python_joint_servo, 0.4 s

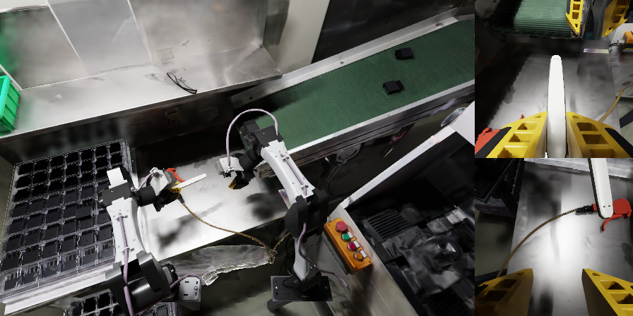R joints 25 115 118 -87 -39 -89, 315 30 229, -19 61 -77, 90 41 10, 44. L joints 27 73 61 -62 63 77, 280 206 234, 52 -73 -44, -84 -54 -8, 15. Camera -117 21 983, 57 -2 -82, -1 -100 2
right.servo_j([0.435, 2.006, 2.061, -1.519, -0.676, -1.562])
right.gripper.move(0.044)
left.servo_j([0.465, 1.276, 1.070, -1.086, 1.098, 1.343])
left.gripper.move(0.015)

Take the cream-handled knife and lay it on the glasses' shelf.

right.servo_j([0.419, 2.041, 2.089, -1.530, -0.683, -1.586])
right.gripper.move(0.045)
left.servo_j([0.535, 1.221, 1.161, -0.848, 1.177, 0.891])
left.gripper.move(0.000)
